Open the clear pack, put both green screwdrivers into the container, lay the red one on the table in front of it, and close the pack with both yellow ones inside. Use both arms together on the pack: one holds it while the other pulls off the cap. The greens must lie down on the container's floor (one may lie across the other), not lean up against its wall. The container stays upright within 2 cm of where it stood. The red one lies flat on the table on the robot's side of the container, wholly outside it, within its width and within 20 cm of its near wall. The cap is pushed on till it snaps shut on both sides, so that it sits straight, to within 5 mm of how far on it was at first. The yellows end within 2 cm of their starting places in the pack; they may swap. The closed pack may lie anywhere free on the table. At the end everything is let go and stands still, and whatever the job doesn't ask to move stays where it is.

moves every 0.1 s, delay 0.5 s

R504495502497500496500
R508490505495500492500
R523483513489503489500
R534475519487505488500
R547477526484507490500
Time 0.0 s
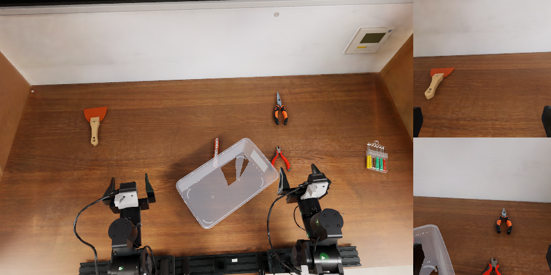C564 R570683316487506599599498513095 L443688308483510598598508516094

R554482530483506492500
R560489530484505495500
R562493528487504496500
R563499523489503498500
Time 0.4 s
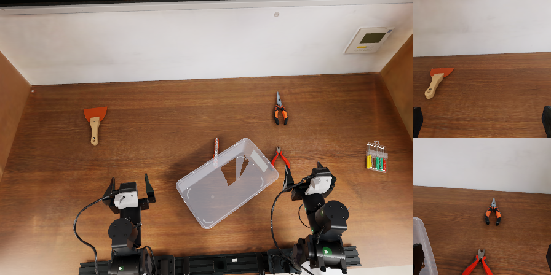C564 R576683319494518598600493507095 L443688308483510598598508516094

R564503519491502499500
R565507514493502501500
R565510511494501501500
R564515506495501502500
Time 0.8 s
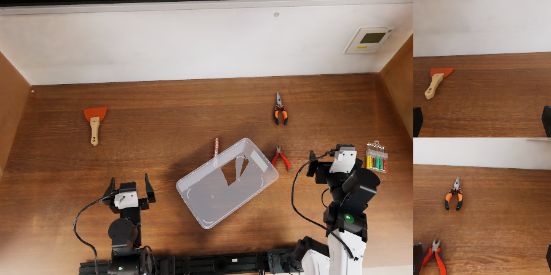C564 R597682328509540591599489495095 L443688308483510598598508516094

R563519502496501503500
R562522497498501503500
R561524494499501503500
R557529490500501503500
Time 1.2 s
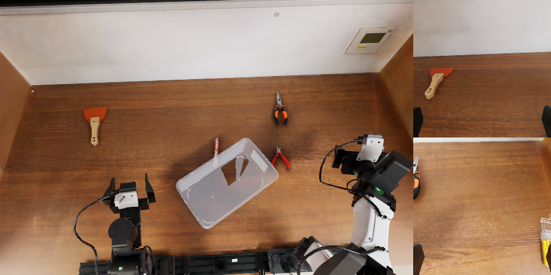C564 R621688334516555582599491487095 L443688308483510598598508516094

R554532488500501503500
R537536490500501503500
R522538493500500503500
R510524500502498500500
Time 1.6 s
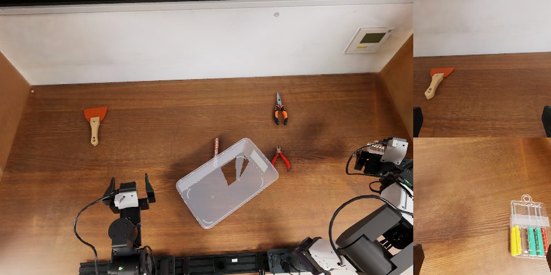C564 R643699333518562576598496480095 L443688308483510598598508516094

R507513502503497499500
R503504503503497499500
R500503502
R500502502
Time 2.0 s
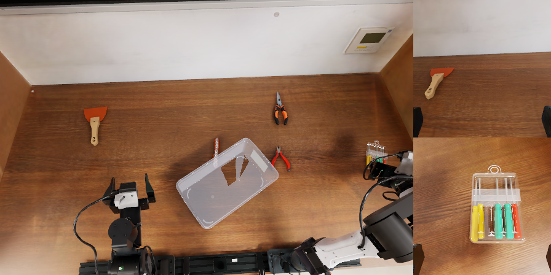C564 R659714327518567572597501474095 L443688308483510598598508516094

R500502502
R500502501
R500502502
R500502501
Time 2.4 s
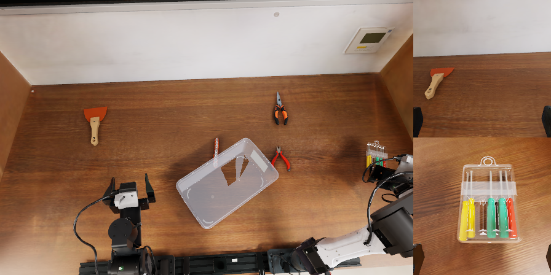C564 R661718327519566573597501474095 L443688308483510598598508516094

hold
hold
hold
hold
R507505512499502499500
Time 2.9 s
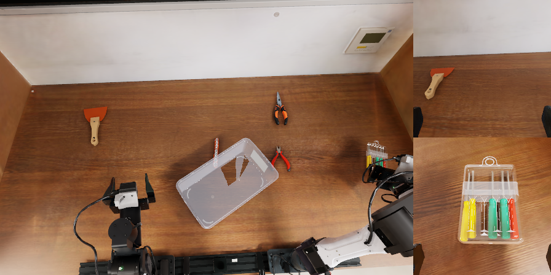C564 R661719328517565574597501476095 L443688308483510598598508516094

R512511523498503499500
R514519526498503499500
R512522525498503499500
R507524514498503501500
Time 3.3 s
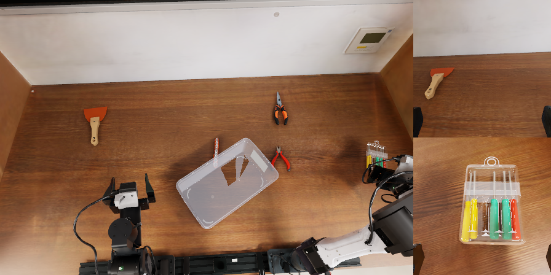C564 R661719328517565574597502477095 L443688308483510598598508516094

R502525506497503502500
R501518504498503501500
R501512504498503500500
R500507503498503500491
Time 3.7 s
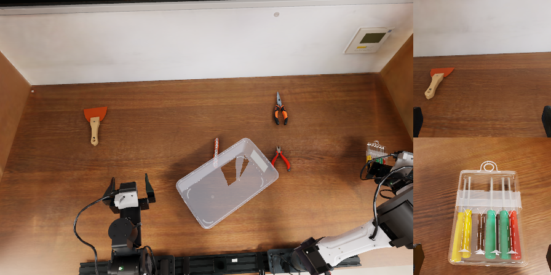C564 R663724334517564575597500477095 L443688308483510598598508516094

R499505502498502500491
R499504501498502501500
R498504501498502501500
R498504501498502501500
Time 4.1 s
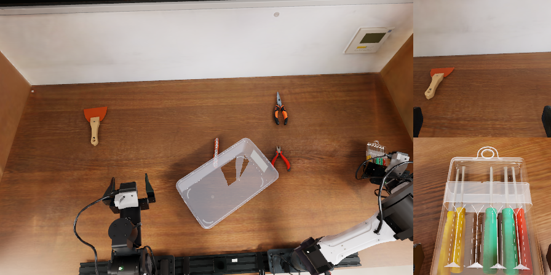C564 R664731336517565574597501476095 L443688308483510598598508516094

R498504501498502501500
R501502498499502501480
R504500495500501501480
R503500495500501500485
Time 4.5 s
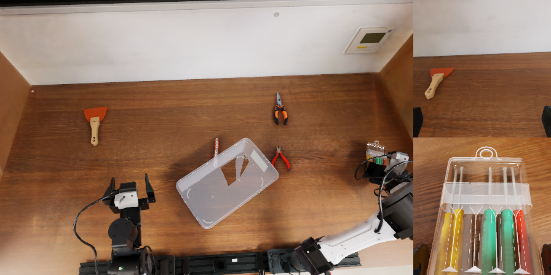C564 R665731336518565574597500476087 L443688308483510598598508516094

R502500497500500500486
R502500497500500500486
R502500497
R502500497
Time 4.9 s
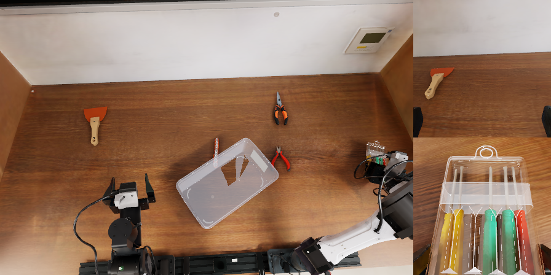C564 R665732336518565574597500475076 L443688308483510598598508516094

R495483511502495498490
R488466525503490496490
R476455540503483496490
R465445555505477494490
R459437564507473493490
R457433565508472493490
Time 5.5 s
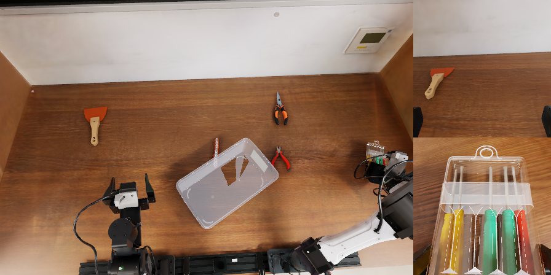C564 R665732336518565573597501475075 L443688308483510598598508516094

R451443563508472494490
R444456560508471495490
R436468555507471497490
R432477551506471498490
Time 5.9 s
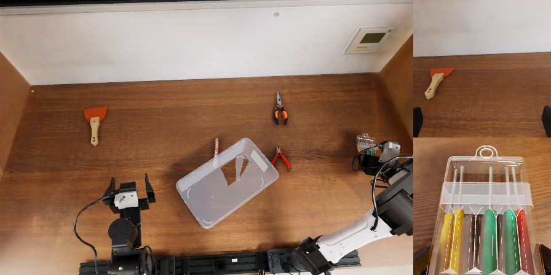C564 R655727345505569572599504490075 L443688308483510598598508516094

R429487546505471499490
R426490543505471499490
R424489538505471499490
R423487536506472500490
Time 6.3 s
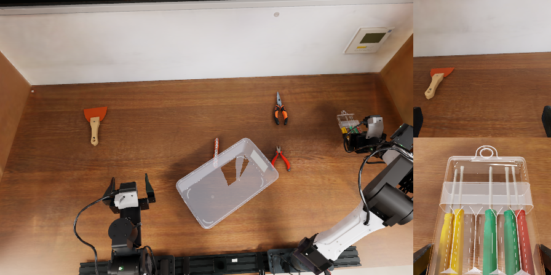C564 R638716364485568572598502518075 L443688308483510598598508516094

R421487531506472500490
R419488526506473501490
R417488519505473501490
R417488515505473501490
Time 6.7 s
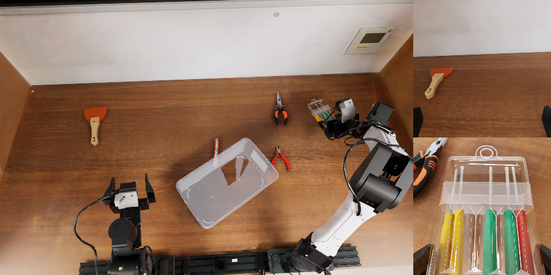C564 R614715377465568565589502546075 L443688308483510598598508516094

R416487510505474502490
R416488506506474502490
R415488500505475503490 L503497501498503504500
R416489496504475503490 L506493501495505508500
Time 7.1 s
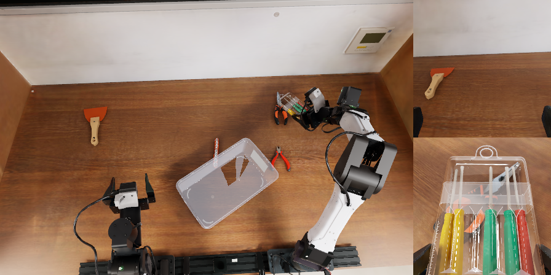C564 R588715386448568553573502568075 L443688308483510598598508516094

R416489490504476503490 L512490503491510513500
R417489486504476503490 L515483505490513517500
R418488479504476504490 L519483510484519520500
R419488476504477504490 L521485514478523523500
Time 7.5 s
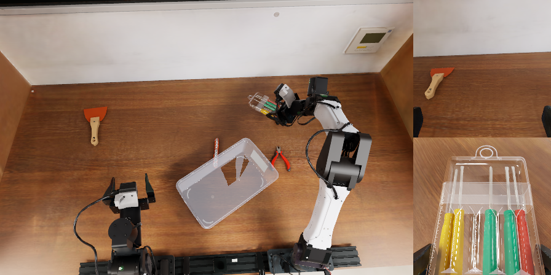C564 R561715387436568537552502585075 L443688308483510598598509516094

R422489470503477504490 L523486521476528523500
R423489467502478504490 L524485526477532522500
R425491463502478504490 L524490532479536519500
R426492460501478504490 L524494536481539517500
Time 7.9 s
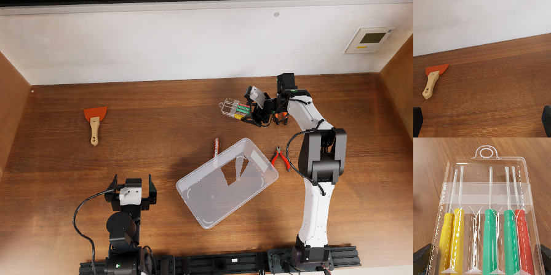C564 R534715382429568520529503596075 L446688309490522597598521505094

R430500459501479505490 L523502541483543512500
R433508461502480505490 L523507545484545508500
R447525463501484504490 L521519548486545501500
R460537465499487504490 L520525551489545495500
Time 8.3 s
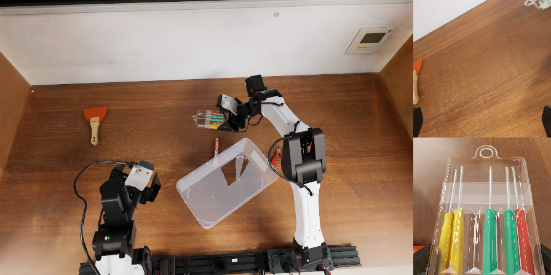C564 R510715371426568503506503600075 L451688316507555584589535470094

R476533472497491503490 L517540546489539490500
R487528478496493502490 L514550542490534486500
R491515487499496503490 L511550530493524487500
R492507492500496504490 L507546523497516490500
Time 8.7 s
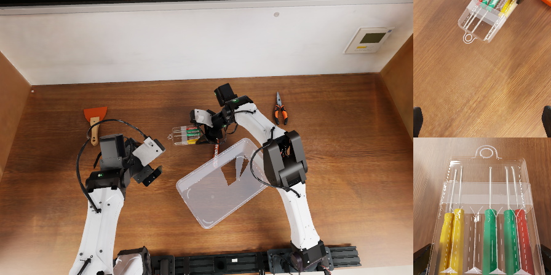C564 R488719358427567487485503599075 L457694328529579554564525428094

R492504493500497504490 L506530511501509493500
R493506494500497503490 L505518505502505494500
R494505493499497503490 L504507503503502495500
R495504491498497502490 L503504501501501496500
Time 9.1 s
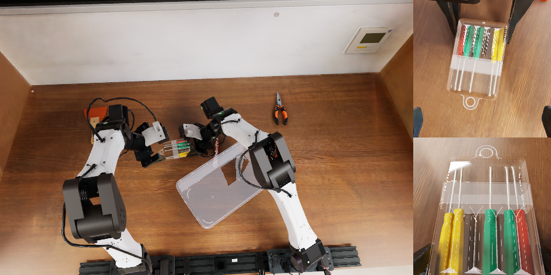C564 R481730351429567481477503597075 L460711342551583521534502406094

R499504495498498502490 L503505499499500496500
R504504500498500501490 L503505498499500496500
R504504500 L503505498499500496500
R501503498 L503505498499500496500
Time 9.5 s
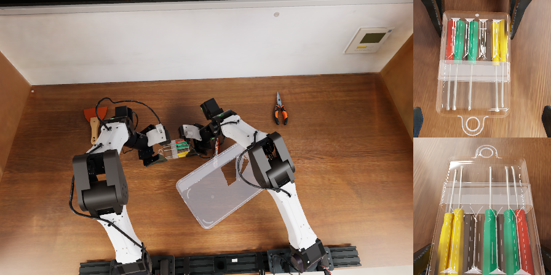C564 R480731351427566482476501597075 L461722345557581513525498403094

R501503498 L502504498499500497500
R501503498 L501503499
R502503498
R501503498
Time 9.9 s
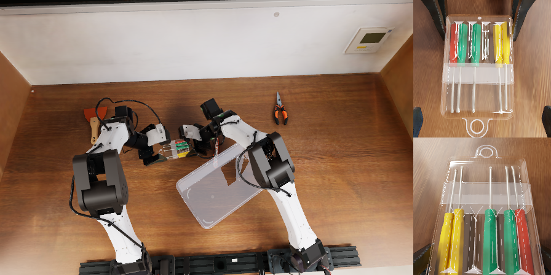C564 R479731351427566482476501597075 L461722346557581514524499403094

R501503498
R501503498
R501503499
R501503499
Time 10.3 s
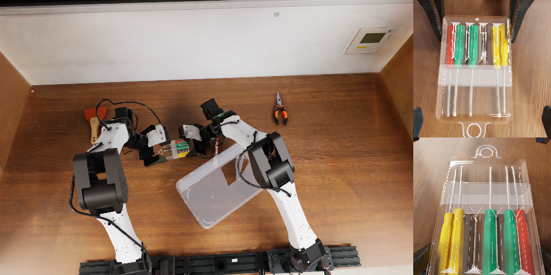C564 R479731351427566481476501597075 L462723346559579513524498403094

R501503499
R501502499
R501502499
R501502499
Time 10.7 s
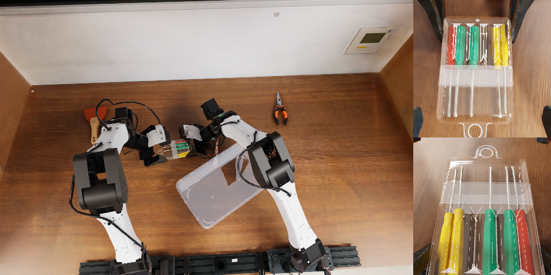C564 R480731351426565481476501597075 L462723346560579513524498403094

R500502499
R500502499
R501502499
R501502499
R500502499
R500502499
R501502499 L508507504499501500500
R501502499 L516514508499503500500
R500502499 L516521504498502500500
L515520500498502500500
R500502499 L510513499
R501502499 L506512497
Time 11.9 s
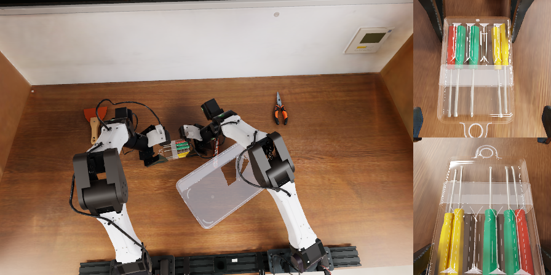C564 R480732351426565481475501597075 L462723346560579513524498403094

R501502499 L506507499498500500491
L506503499499500500491
L506503498
L506503497
